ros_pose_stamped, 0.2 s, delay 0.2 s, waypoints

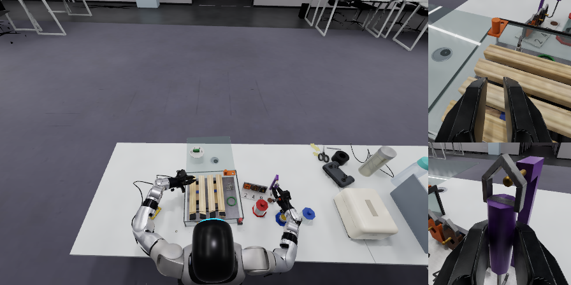R 347 -334 120, 96 25 -9, 26 -97 1, 17. L 383 87 162, 37 -85 -38, -91 -41 1, 13. Camera -108 13 1027, 65 -3 -76, -3 -100 2
right_pose: {position: {x: 0.3475, y: -0.3343, z: 0.1197}, orientation: {x: -0.733, y: -0.098, z: -0.668, w: 0.085}}
right_gripper: {position: 0.0167}
left_pose: {position: {x: 0.3827, y: 0.0865, z: 0.1620}, orientation: {x: 0.699, y: -0.449, z: 0.464, w: 0.307}}
left_gripper: {position: 0.0130}

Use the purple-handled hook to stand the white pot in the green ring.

right_pose: {position: {x: 0.3327, y: -0.3300, z: 0.1196}, orientation: {x: -0.735, y: -0.093, z: -0.667, w: 0.086}}
right_gripper: {position: 0.0000}
left_pose: {position: {x: 0.3829, y: 0.0865, z: 0.1626}, orientation: {x: 0.700, y: -0.447, z: 0.464, w: 0.308}}
left_gripper: {position: 0.0117}
